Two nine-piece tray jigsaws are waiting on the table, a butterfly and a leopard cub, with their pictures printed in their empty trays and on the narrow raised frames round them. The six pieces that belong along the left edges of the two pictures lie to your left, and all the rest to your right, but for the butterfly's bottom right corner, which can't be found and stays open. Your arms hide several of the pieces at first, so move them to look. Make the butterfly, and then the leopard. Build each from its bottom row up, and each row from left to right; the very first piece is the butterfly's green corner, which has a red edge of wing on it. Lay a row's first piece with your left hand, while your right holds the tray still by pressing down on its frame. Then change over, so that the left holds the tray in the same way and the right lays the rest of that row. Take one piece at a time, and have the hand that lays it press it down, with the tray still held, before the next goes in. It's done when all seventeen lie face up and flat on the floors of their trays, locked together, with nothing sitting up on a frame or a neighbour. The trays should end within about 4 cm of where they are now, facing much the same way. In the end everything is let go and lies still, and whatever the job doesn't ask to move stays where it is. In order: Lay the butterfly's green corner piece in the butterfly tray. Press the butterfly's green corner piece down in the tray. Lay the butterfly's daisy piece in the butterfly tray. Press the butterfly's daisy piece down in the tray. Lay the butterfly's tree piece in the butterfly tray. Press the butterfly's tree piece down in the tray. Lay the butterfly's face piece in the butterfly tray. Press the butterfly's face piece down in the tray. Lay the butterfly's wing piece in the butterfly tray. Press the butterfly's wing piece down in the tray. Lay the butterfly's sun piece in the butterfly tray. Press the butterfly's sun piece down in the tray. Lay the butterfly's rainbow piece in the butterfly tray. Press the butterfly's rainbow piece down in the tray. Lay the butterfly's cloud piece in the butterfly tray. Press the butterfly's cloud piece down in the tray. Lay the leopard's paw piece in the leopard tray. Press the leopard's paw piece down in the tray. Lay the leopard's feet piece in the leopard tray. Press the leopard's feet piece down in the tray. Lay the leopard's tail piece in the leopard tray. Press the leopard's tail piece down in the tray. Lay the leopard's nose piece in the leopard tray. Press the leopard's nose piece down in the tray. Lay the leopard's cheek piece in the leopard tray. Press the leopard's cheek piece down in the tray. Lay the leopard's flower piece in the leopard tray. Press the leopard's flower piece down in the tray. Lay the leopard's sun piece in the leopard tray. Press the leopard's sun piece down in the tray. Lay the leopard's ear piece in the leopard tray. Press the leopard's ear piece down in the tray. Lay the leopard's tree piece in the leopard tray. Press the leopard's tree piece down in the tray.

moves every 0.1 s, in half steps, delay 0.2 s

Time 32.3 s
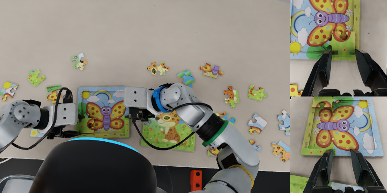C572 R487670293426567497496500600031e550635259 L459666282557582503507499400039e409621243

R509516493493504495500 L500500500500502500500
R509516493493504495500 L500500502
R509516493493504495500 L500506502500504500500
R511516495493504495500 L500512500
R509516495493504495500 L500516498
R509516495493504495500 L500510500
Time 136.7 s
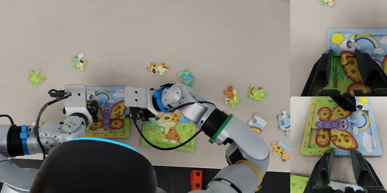C572 R487670293426567498497500600030e552629262 L460668301497573568600501503039e417627263

R511518493493504495500
R509518493493502495500
R511520493493502495500
R511520493493504495500
R509518491495504495500
R509518493495504495500 L500504498
R511518491493502495500 L498506498
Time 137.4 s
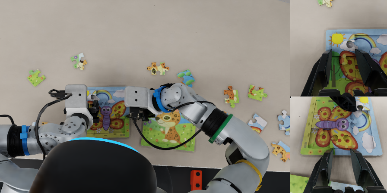C572 R487670293426567497497500600030e552629262 L461667301498573569600501502039e417627263

R511520491493502495500 L498506498
R511520493493502495500 L496504500
R511518493493502495500 L496502500
R509518491493502495500
R509518491493502495500
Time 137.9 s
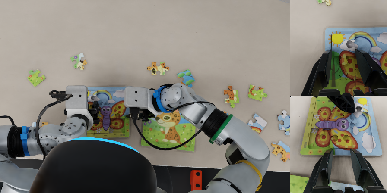C572 R487670293426567498497500600030e552629262 L461668300499573568600500501039e417627263

R509518493493504495500
R511520493493504493500
R511518493493504493500
R511518493493504495500
R511520493493504495500
R511518493493502495500
R511520493493502495500
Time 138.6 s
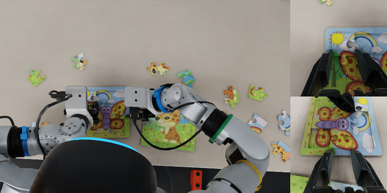C572 R487670293426567498497500600030e552629262 L461668300499573569600500502039e417627262

R509518491493502495500
R509518491493502495500 L500500500500500500514
R509518493493502495500 L500500500500500500510
R511520493493504495500 L500500500500500500505
R509518493493502495500
R509518493495502495500
